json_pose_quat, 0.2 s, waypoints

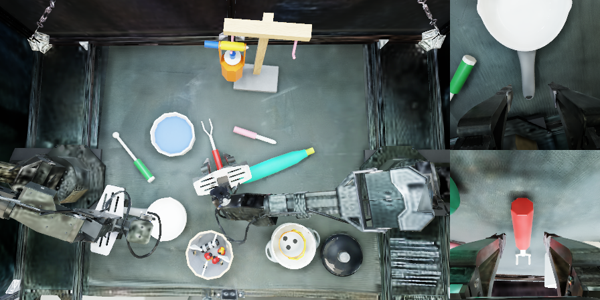R 65 41 17, 54 18 -82, -31 95 1, 42. L -87 271 92, -2 -9 -100, -98 20 0, 42. Camera -3 -5 843, 11 3 -99, 1 -100 -3
{"right": {"position": [0.065, 0.041, 0.017], "rotation": [0.296, -0.149, 0.942, 0.050], "gripper": 0.042}, "left": {"position": [-0.087, 0.271, 0.092], "rotation": [0.037, 0.632, -0.773, 0.029], "gripper": 0.042}}

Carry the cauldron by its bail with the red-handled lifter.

{"right": {"position": [0.065, 0.041, 0.016], "rotation": [0.292, -0.145, 0.944, 0.048]}, "left": {"position": [-0.087, 0.271, 0.091], "rotation": [0.035, 0.632, -0.774, 0.022]}}
